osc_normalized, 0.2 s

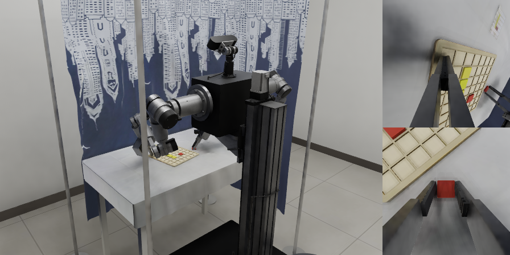R 446 -180 17, 26 43 -86, 85 -53 0, 27. L 519 89 21, 24 -50 -83, 34 -76 55, 0. Camera -1030 1086 856, 72 -61 -34, -64 -76 0

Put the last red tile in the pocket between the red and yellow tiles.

[-0.001, 0.002, -0.001, 0.000, 0.000, 0.000, 0.73, -0.005, 0.004, -0.012, 0.015, 0.030, 0.000, 1.00]
